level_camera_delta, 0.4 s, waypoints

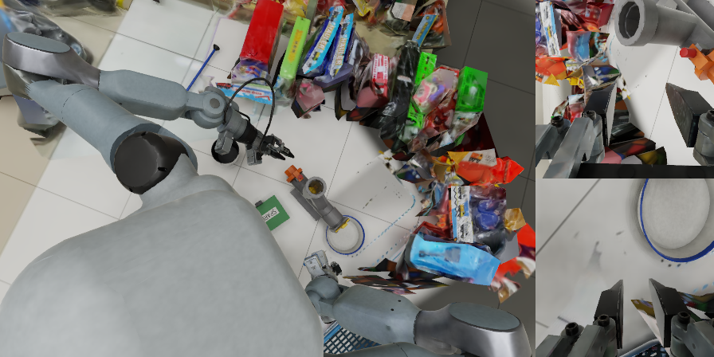R 227 1052 -145, 29 95 14, 85 -32 41, 22. L 62 868 214, 75 60 -28, -62 78 3, 41. Camera 1191, 0 99 16, 100 0 0

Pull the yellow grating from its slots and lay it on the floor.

R500500500500500500501 L517490492528543500499
